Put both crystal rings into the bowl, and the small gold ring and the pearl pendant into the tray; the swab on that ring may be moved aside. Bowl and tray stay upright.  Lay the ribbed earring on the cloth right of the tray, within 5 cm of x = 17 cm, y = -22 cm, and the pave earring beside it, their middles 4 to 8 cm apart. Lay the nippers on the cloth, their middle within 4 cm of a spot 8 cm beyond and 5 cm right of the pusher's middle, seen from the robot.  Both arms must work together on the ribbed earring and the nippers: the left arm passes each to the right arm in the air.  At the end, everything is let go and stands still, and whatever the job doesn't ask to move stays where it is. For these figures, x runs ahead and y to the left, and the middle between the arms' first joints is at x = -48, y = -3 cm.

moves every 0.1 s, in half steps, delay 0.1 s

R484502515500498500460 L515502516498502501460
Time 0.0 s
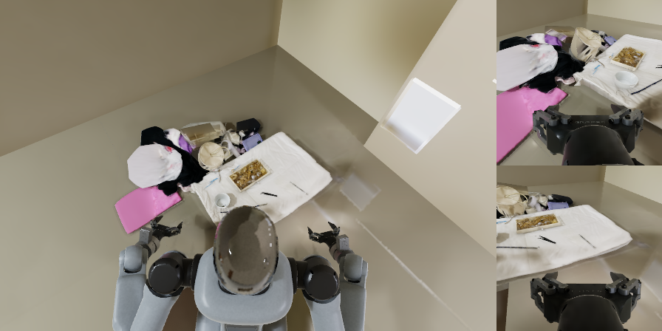C557 R588794362482558579597499523103e576754217 L417795368523558578596499472102e412746222

R465502530501496502460 L531506532495504504460
R437502556503490503464e552524535 L559506560492512506460e410528573
R420504572504486502482e568534553 L575508578489518509473e326480622
R403504581505480503493 L590510589483524514485
R400506586507478505500 L593522590477528519493
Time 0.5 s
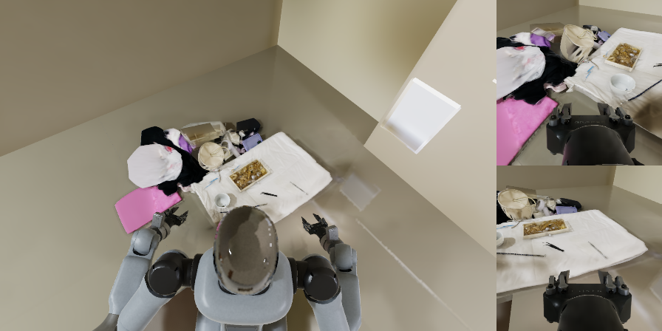C557 R575795374476556579596499530058e585760226 L429796382526565572594501465050e390746241

R401506590507476505500 L592524595474532521500e346368816
R401508590507476505500e565546612 L583524597473534524500e429368811
R403508591507476505500e560538619 L565520609476530524500e489370789
R442508552504484502500 L542522584476524524500e507370738
R441504555504484502500 L539526612470530537500e545314795
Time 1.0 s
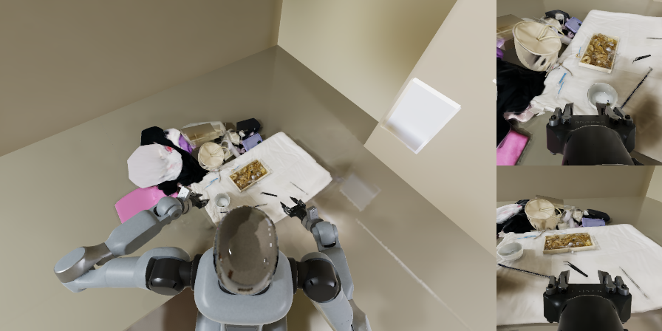C557 R551796395458550576588501548057e598772252 L455799398537575554583500444045e363729296

R418506574505480503500 L541530644464536547500e602254844
R405502592508476504500e519528629 L545532677461542557500e668206878
R405504592508478504500e509522629 L534534711461548570500e731176886
R406508591507480502500 L507532748467548580500e795156873
R413506580505484503500 L462522775481542588500e812168821
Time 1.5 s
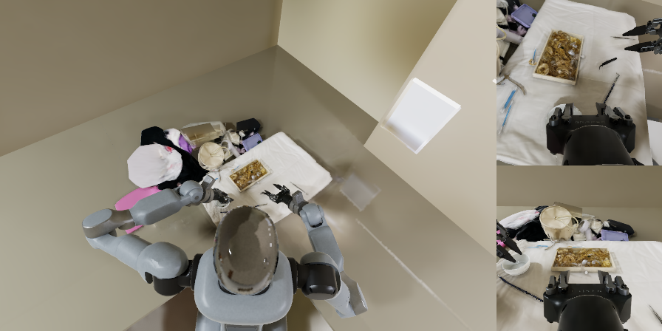C557 R530797415444545570578500562057e600779277 L488807401553580528567481428045e375724332

R423504570504488505500 L416512801495532589500e820202754
R451504547501494502500 L379484800511518581500e776252668
R471502528501496502500e499496540 L376458774520506563500e715326594
R489502512e509494518 L423444682521496532500e610414532
R498502504 L471482559508496509500
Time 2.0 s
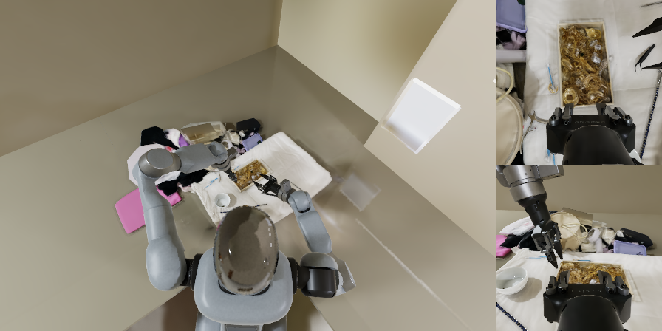C557 R516798427438542566573501568057e596782295 L486812437524596513555498417045e417688371

L489510499
hold
hold
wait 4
L503506497500476500492
L506512498500454500492
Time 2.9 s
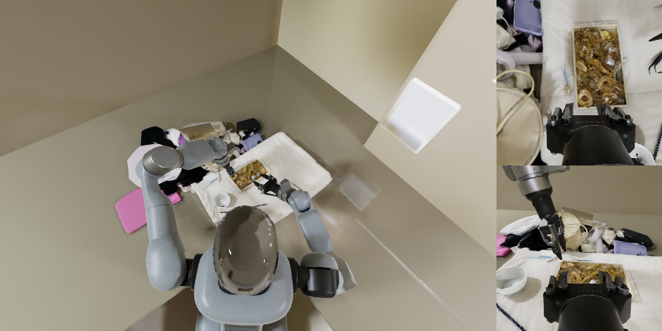C557 R516798427438542566573500568057e596781295 L483812441521597516560501420044e421686372

L510514490499450498494
L507512492500448500500
L508510491500446500500e518494503
L508510491500448500500e526492507
L505508496501458502500
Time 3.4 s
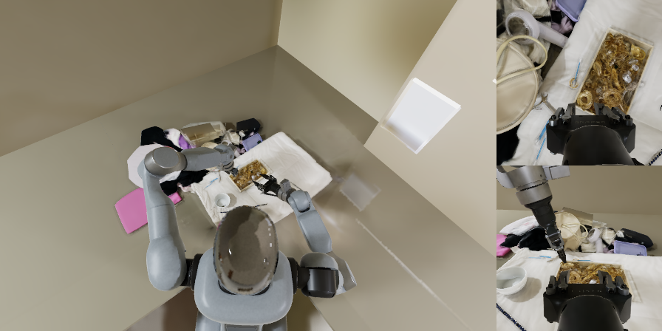C557 R516798427438542566573500568057e596781295 L485815440511597524591500458038e422688372

L503510497500466500500
L506506495500484500500
L504500499e496510501
Le492510499
hold
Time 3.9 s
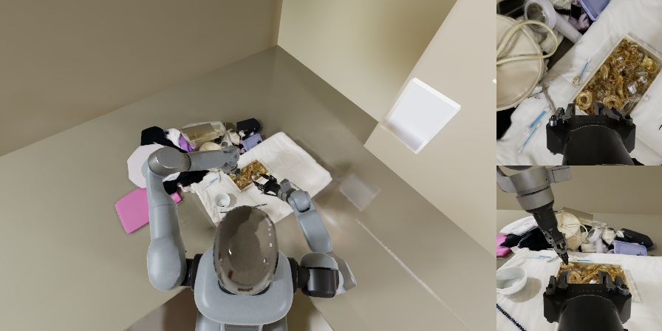C557 R516798427438542566573500568057e596781295 L485816439506596526597500476038e424689373

hold
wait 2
L498516504
L501530507
L502534506
L502524509e498534504
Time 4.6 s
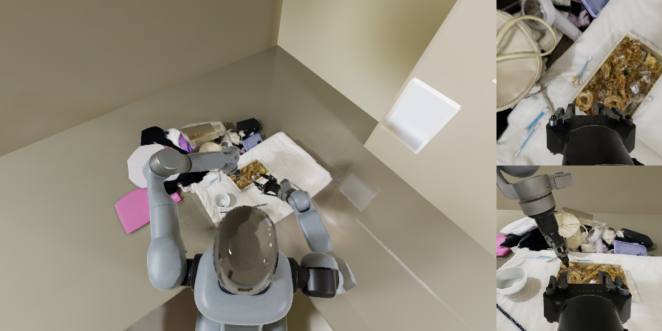C557 R516798427438542566573500568057e596781295 L486820440506597525597500476038e425692374

L499516508e493530501
L501514504
L498508501500500500494
L498506501498500501494
L500502500497500500488
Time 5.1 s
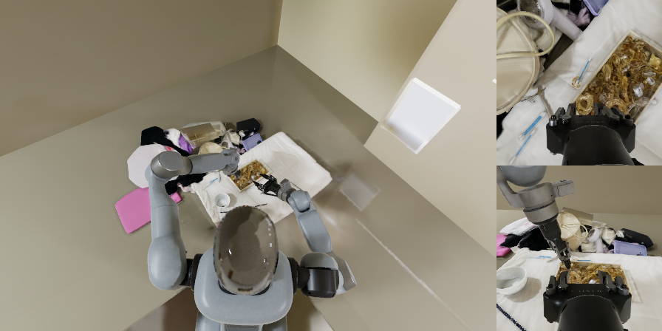C557 R516798427438542566573500568057e596781295 L486823441506596526597500476034e425696374

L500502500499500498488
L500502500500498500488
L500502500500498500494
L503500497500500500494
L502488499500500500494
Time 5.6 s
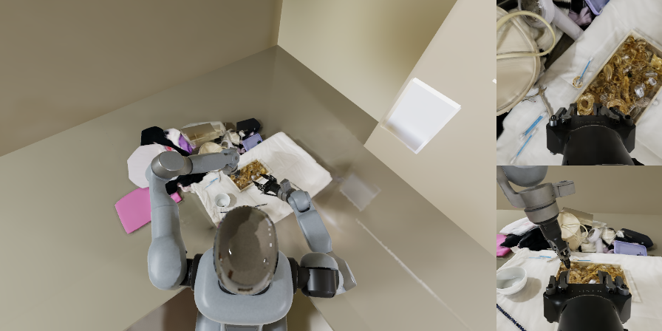C557 R516798427438542566573500568057e596781295 L485823441506597525597500476031e425696374

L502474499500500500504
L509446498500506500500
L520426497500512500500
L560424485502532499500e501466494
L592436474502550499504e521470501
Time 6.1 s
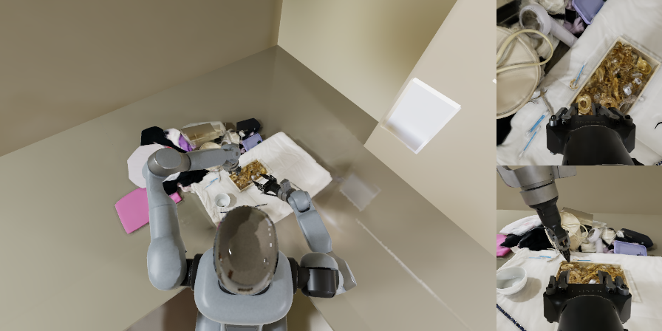C557 R516798427438542566573500568057e596781295 L489812441508597525595501469026e425690373

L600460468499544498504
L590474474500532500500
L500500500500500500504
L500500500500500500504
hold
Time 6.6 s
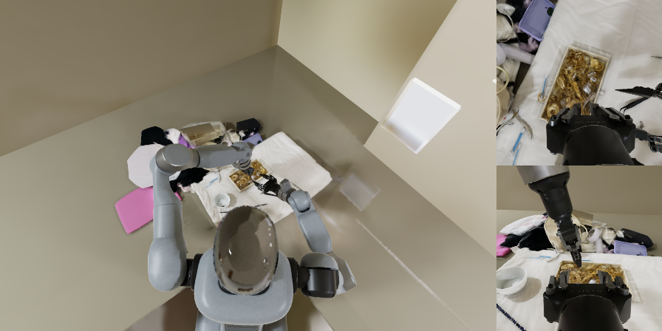C557 R516798427438542566573500568057e596781295 L505805435515597521584499446018e432683374

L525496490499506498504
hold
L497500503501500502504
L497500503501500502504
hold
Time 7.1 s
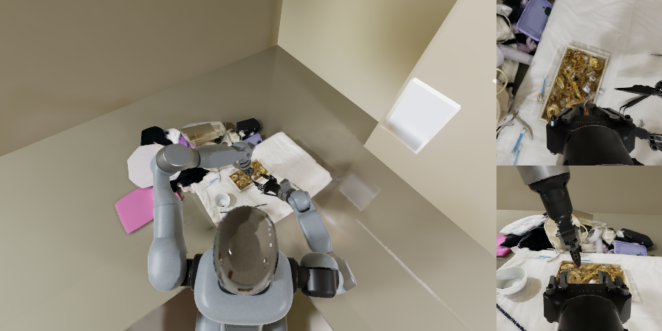C557 R516798427438542566573500568057e596781295 L507805434515597521583499444009e433683374

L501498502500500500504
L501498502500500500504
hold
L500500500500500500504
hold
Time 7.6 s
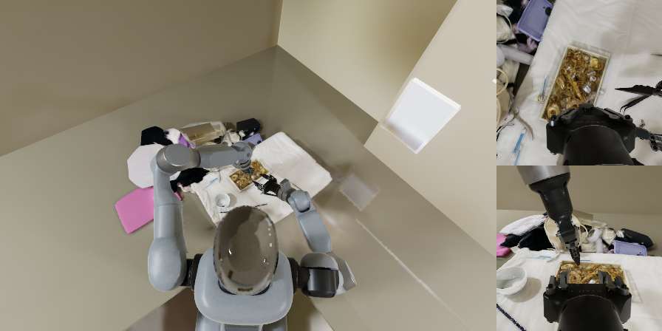C557 R516798427438542566573500568057e596781295 L507805435515597521583499444000e433684374

L500500500500500500504
hold
L483506504500488500540
L464514506500476500540
L445522508500458500533
L438528506500444500514
L437530505501444502500
